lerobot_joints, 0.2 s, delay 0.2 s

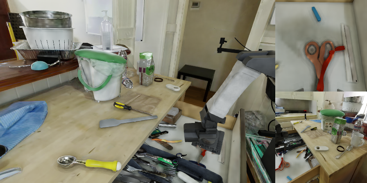R joints 2 134 63 -34 40 111, 295 -67 -141, -18 -66 -73, -97 23 2, 63. Camera 473 536 412, 22 -87 -44, -96 -27 4
{"j1.pos": 2.3, "j2.pos": 134.5, "j3.pos": 62.5, "j4.pos": -33.6, "j5.pos": 40.2, "j6.pos": 111.1, "grip.pos": 86}

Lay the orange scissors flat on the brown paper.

{"j1.pos": -2.2, "j2.pos": 139.4, "j3.pos": 60.5, "j4.pos": -23.5, "j5.pos": 40.7, "j6.pos": 108.8, "grip.pos": 87}
